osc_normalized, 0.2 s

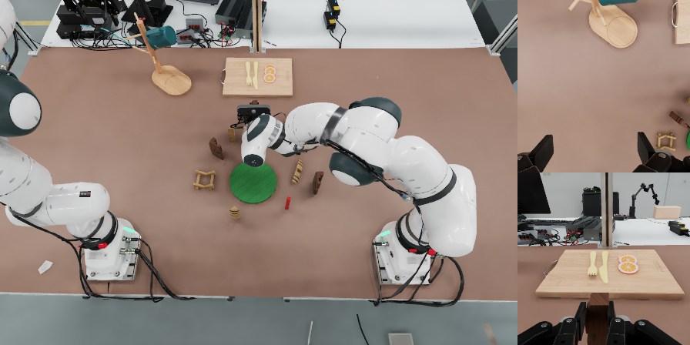R 539 15 103, 94 3 -34, 3 -100 0, 28. L 534 473 496, -4 2 -100, -4 -100 -2, 90. Camera -281 -27 1123, 44 2 -90, 2 -100 -1

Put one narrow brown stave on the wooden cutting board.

[0.003, 0.000, -0.001, 0.000, 0.000, 0.000, 0.99, 0.000, 0.000, 0.000, 0.000, 0.000, 0.000, -1.00]
